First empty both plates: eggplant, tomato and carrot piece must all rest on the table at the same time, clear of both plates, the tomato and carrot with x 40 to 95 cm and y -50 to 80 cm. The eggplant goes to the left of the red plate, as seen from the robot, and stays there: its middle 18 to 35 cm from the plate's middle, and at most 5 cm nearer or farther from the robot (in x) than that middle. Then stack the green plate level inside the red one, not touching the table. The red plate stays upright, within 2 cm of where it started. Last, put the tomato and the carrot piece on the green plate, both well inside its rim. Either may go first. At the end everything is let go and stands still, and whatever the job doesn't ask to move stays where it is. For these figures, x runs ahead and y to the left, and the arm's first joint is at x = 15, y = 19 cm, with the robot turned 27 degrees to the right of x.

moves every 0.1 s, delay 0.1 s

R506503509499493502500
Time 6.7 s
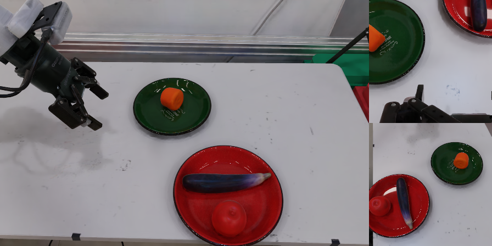C551 R458616349553585498504496400088e342574334

R512506518498486505500
R520509527498484506500
R525511534499483507500
R530514542498481508500
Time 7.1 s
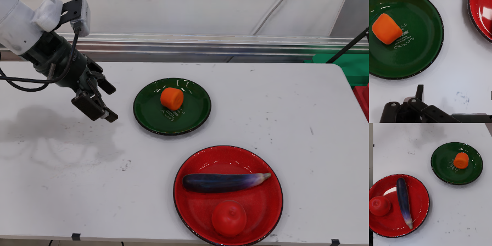C551 R465619360546588507528493404088e352566339

R534516546498480508500
R536518549497478508500
R537520550497477509500
R535524546497478509500
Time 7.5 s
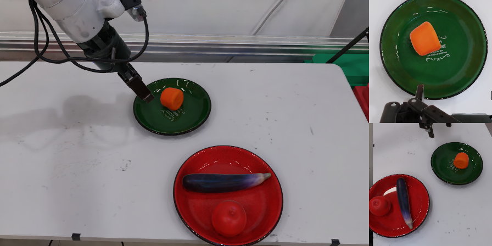C551 R479626380532593517559495419088e373555347

R532527540497479509500
R522527528498482507500
R515525516498486506500
R506514506499493503500
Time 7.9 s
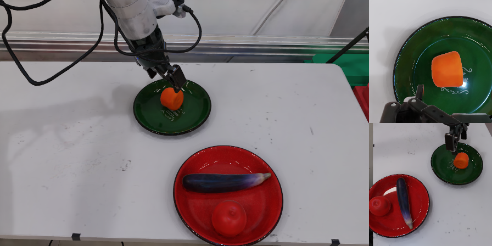C551 R489636392517596520579499438088e394550353

R502505502
hold
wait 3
R500509503
R500518505
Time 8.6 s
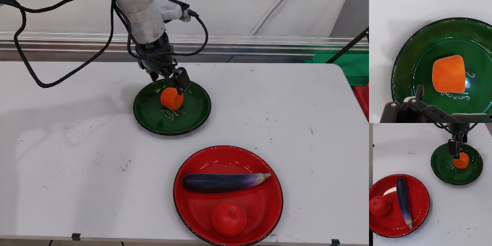C551 R490638393516596521579500439088e398551354

R500528506
R502532507499501501500
R503530506
R503526505
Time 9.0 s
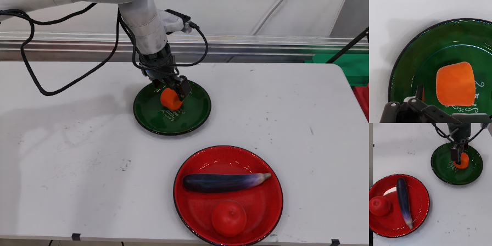C551 R490648395516597520579500439088e399555356

R503519503
R502515502
R501509501500500500460
R501505500500500500460
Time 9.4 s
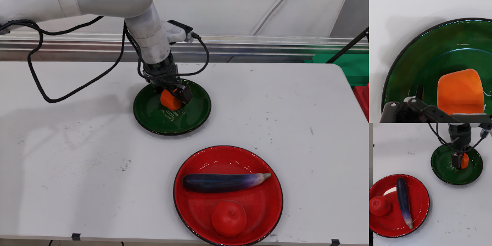C551 R492655397516597520579500439077e400559357

R500502499500500500460
R500501499500500500460
R500501500500500500460
R500501500500500500460
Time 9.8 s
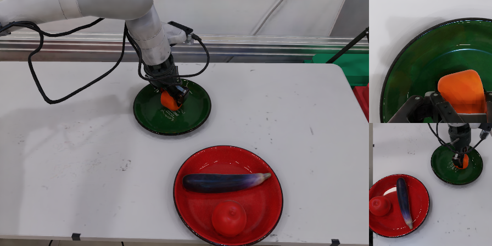C551 R492655397516597520579500438046e400559357

R499492499500500500460
R499483499
R508468497
R517458493500499500490
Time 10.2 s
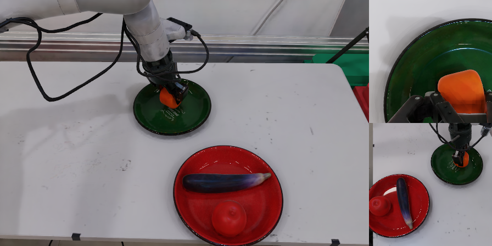C551 R492649396516597520579500439046e403556356

R536467484500498500490
R550481478
R558494472500500500490
R558498472500499500490
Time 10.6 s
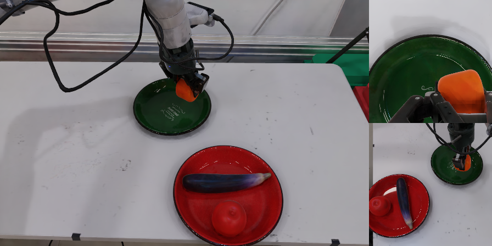C551 R509639388516597521581499441046e417549354

R557501472
R558501472500499501490
R558501471
R559501470500499500490
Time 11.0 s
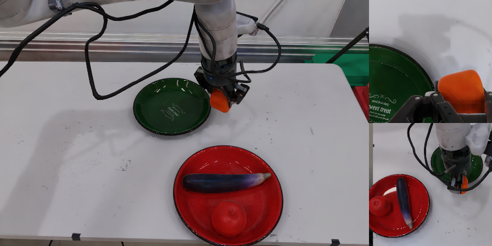C551 R531639377515597521583500444045e438547349

R555506473
R551510475500499501490
R538521480
R528529484500499500490
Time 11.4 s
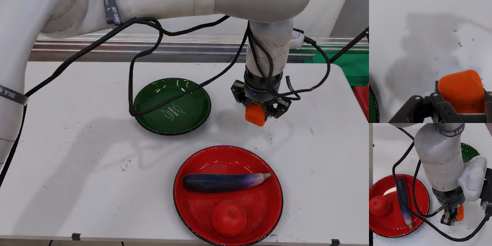C551 R549642368515597521584500445045e455548344

R513532492
R505529496500499501490
R500522499
R500517499
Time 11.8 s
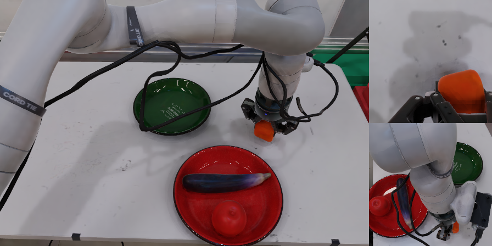C551 R554654365514597522585500447045e462553343

R500509499500500500530
R500504499500500500530
R500501499500500500526
R500501500500500500507
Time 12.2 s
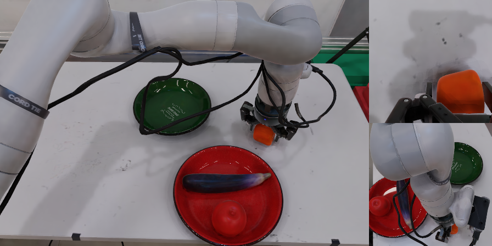C551 R554656365514597522585500447074e463555343

hold
hold
R497489497
R496477494
R494457488500498500500
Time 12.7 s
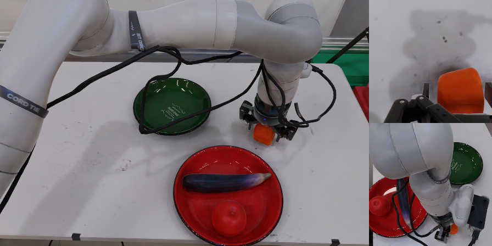C551 R553652364513597522585500447074e462551342

R491446483500497500500
R487448470501494499509
R483457460501492499509
R480474454500493500511
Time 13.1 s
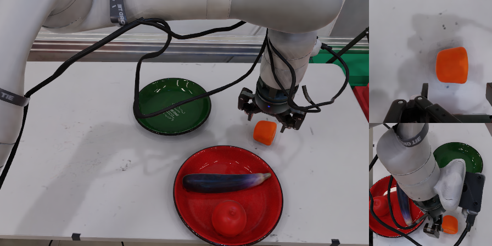C551 R548633352512597523589499455082e458540338

R480485455500493501506
R479495454500493501500
R481497453501493500500
R480498452501493500500
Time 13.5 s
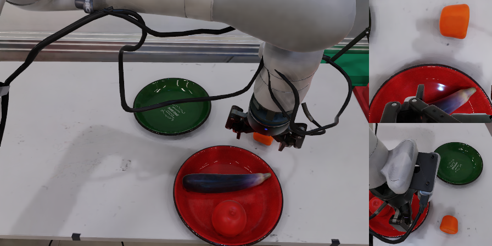C551 R539630334509597524594500466087e455530332

R480498451500494500500
R479498450500494501500
R479499450500493501500
R480504451501492500500
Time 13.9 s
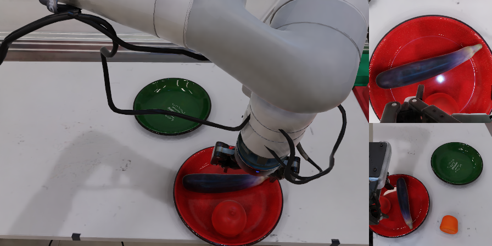C551 R530629317507597524597500475087e454523326

R480508454501492500500
R485515469501494501500
R491521484500495501500
R495515495
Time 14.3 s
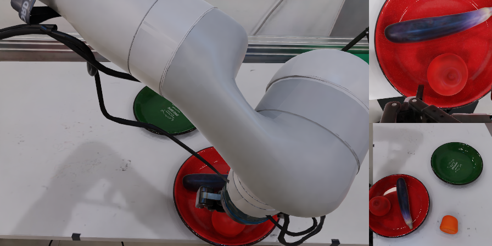C551 R523635301504597526599500487087e457517318

R498505498
hold
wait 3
R499509503
R500519506
